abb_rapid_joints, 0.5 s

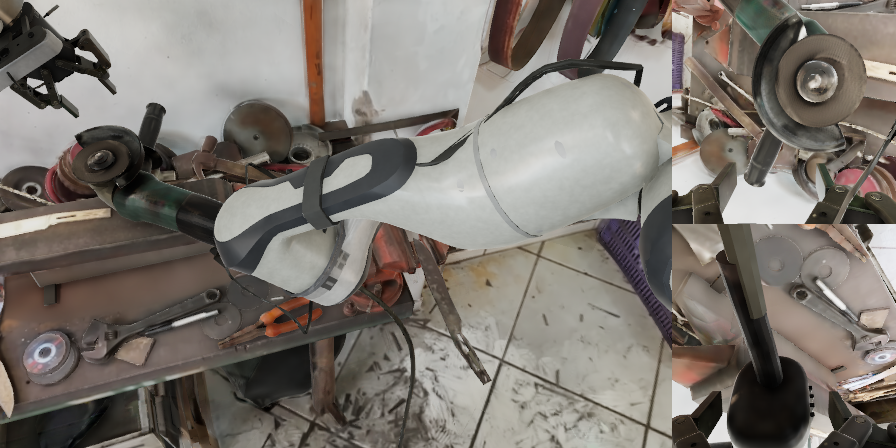R joints 11 24 40 -121 60 189 107, 525 126 208, 41 55 -72, -80 60 0, 88. L joints 28 43 -41 -61 6 100 165, 743 306 333, 3 -35 -94, -18 92 -35, 69. Camera -5 65 926, 58 -13 -81, -21 -98 0
T_ROB_R: MoveAbsJ [10.7,23.7,40.4,-121.3,59.9,188.9,106.9], vmax, fine, tool0;
T_ROB_R: g_MoveTo 87.8;
T_ROB_L: MoveAbsJ [28.2,42.8,-41.1,-61.3,6.4,100.4,164.9], vmax, fine, tool0;
T_ROB_L: g_MoveTo 69.1;

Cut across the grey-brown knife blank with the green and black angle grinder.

T_ROB_R: MoveAbsJ [10.9,24.0,40.2,-121.0,59.9,189.0,106.2], vmax, fine, tool0;
T_ROB_R: g_MoveTo 47.9;
